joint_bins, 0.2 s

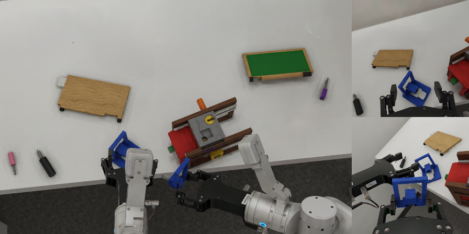R joints 20 33 -51 -91 63 14 13, 440 45 124, 46 84 -28, 66 -54 -52, 51. L joints -2 22 32 -105 -27 31 34, 507 144 123, 90 -1 -44, -9 -98 -16, 68. Camera 193 89 1060, 38 -5 -92, -12 -99 0

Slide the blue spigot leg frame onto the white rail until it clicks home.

129 121 118 146 100 98 137 36 125 110 115 128 111 147 140 245
